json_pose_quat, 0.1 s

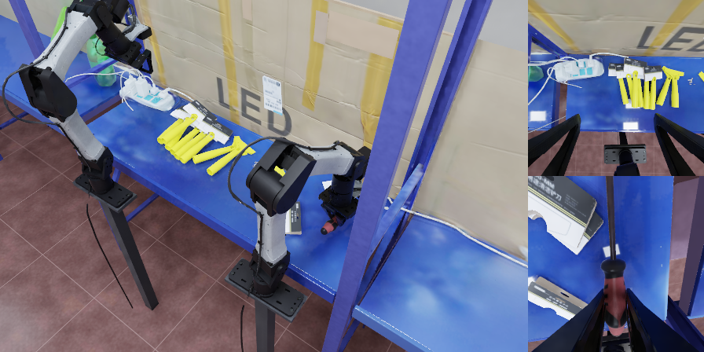R 261 -378 61, 4 -2 -100, -22 -97 1, 28. L 275 352 294, 45 -1 -89, 0 -100 1, 98. Camera -453 -613 1002, 57 39 -73, 56 -83 0
{"right": {"position": [0.261, -0.378, 0.061], "rotation": [0.007, 0.994, -0.112, 0.021], "gripper": 0.028}, "left": {"position": [0.275, 0.352, 0.294], "rotation": [0.003, 0.973, -0.001, 0.232], "gripper": 0.098}}

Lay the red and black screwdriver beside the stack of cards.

{"right": {"position": [0.265, -0.384, 0.031], "rotation": [0.007, 0.987, -0.161, 0.031], "gripper": 0.017}}
